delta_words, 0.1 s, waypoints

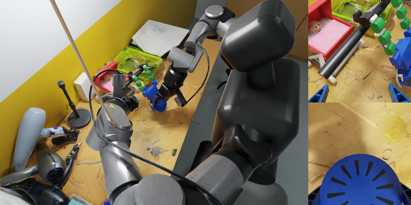R 29 764 556, -31 94 -11, -70 -31 -64, 84. L -121 598 466, 1 56 83, 100 0 -2, 68. Camera 866, 0 81 59, 100 0 0

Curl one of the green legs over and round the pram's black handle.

R left 9 down 9 away 6 tipaway 1 tipleft 2 close 41 L right 0 tipaway 0 open 1
